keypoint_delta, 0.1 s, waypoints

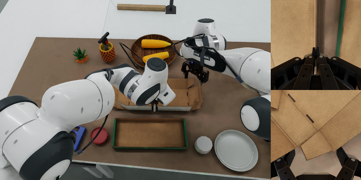R 253 921 601, -2 96 -29, -68 20 70, 87. L 37 892 452, -1 100 4, -5 4 -100, 4. Camera 949, -5 85 52, 100 6 0

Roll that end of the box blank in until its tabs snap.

R500508492503497493498502499 L506516503503500502502501493
